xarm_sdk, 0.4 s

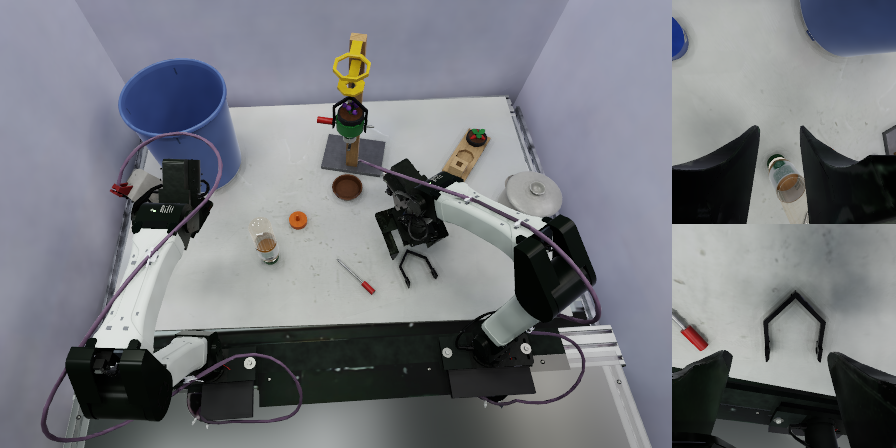R 235 -159 79, 16 6 -99, 28 -96 -1, 88. L 291 324 187, 56 39 -73, 79 -52 33, 35. Camera -158 35 957, 47 -2 -88, -5 -100 0
right.set_servo_cartesian([234.8, -159.1, 79.1, -179.4, -9.8, 16.1])
right.set_gripper_position(826)
left.set_servo_cartesian([291.0, 323.8, 186.7, 155.7, -36.8, 71.6])
left.set_gripper_position(323)

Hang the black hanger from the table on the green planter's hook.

right.set_servo_cartesian([213.2, -180.3, 65.4, -179.7, 0.4, 16.3])
right.set_gripper_position(832)
left.set_servo_cartesian([255.8, 384.9, 161.3, 168.3, -44.8, 66.3])
left.set_gripper_position(326)
